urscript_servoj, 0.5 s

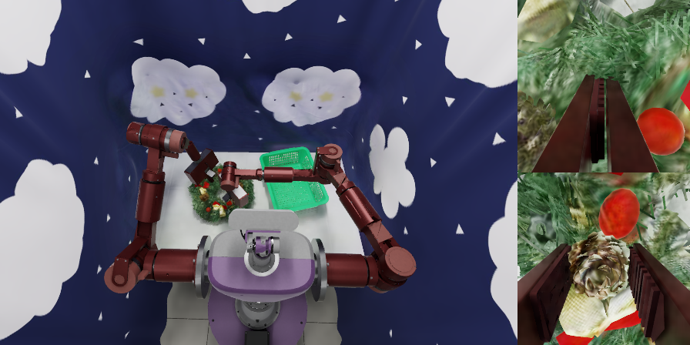R joints -5 113 -3 -67 -95 -87 139, 386 125 79, 1 0 -100, 76 65 1, 32. L joints -42 100 -92 97 146 -48 -40, 496 247 58, -17 -30 -94, -84 54 -2, 0. Camera -192 11 1246, 53 0 -84, 2 -100 1
servoj([-0.0904, 1.9657, -0.0526, -1.1673, -1.6509, -1.5198, 2.4241]) # right
rq_move(167) # right
servoj([-0.7321, 1.7415, -1.6068, 1.6895, 2.5561, -0.8294, -0.6949]) # left
rq_move(255) # left

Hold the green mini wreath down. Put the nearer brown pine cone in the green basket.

servoj([-0.0842, 1.9505, -0.0123, -1.2160, -1.6562, -1.5590, 2.4535]) # right
rq_move(255) # right
